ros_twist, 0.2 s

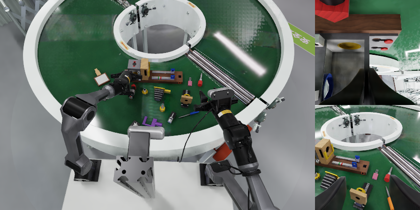R 254 -227 293, 91 23 -35, 25 -97 2, 53. L 499 139 80, 81 -2 -59, 2 100 -1, 6. Camera -145 -39 921, 47 1 -88, 4 -100 1

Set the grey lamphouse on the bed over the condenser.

right_twist: {linear: {x: 0.000, y: 0.000, z: 0.000}, angular: {x: 0.00, y: 0.00, z: 0.00}}
right_gripper: {position: 0.054}
left_twist: {linear: {x: -0.001, y: -0.004, z: -0.001}, angular: {x: 0.00, y: 0.00, z: -0.05}}
left_gripper: {position: 0.030}
